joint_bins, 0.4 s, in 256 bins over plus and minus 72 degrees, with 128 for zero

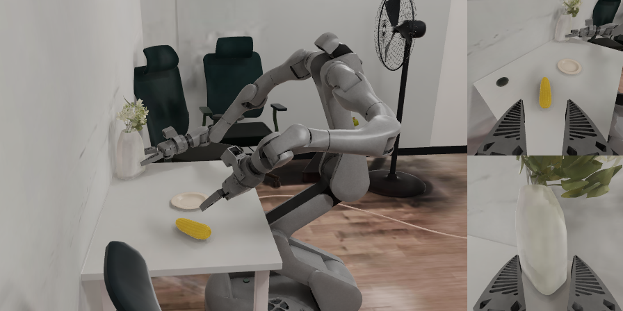R joints -15 -40 -118 -37 112 42 29, 758 -320 59, 90 39 -18, 39 -92 0, 119. L joints 108 70 -41 -102 -35 30 -64, 459 385 161, 45 -55 -71, -78 -63 0, 99. Camera 566 1778 829, -11 -93 -34, -99 12 0

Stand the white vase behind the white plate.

127 132 130 135 130 126 131 255 128 128 128 128 128 128 128 213
